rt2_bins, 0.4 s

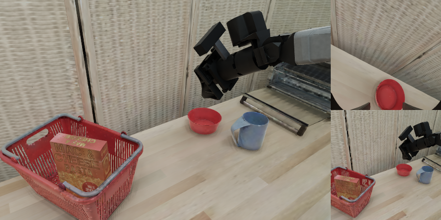R 448 18 200, 84 7 -53, 31 -87 38, 56. Camera 4 465 497, 72 -47 -51, -55 -84 1

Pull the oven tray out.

0 130 91 124 114 131 117 60
